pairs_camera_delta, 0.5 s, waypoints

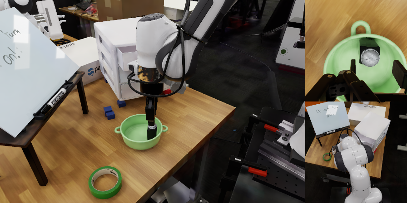R -1 58 780, 1 82 57, -10 57 -82, 56. Camera 599, 0 -82 -57

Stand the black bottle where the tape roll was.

position x=-3 y=+43 z=+34 rotation rx=+0.0 ry=-1.6 rz=-0.5 grip=-1
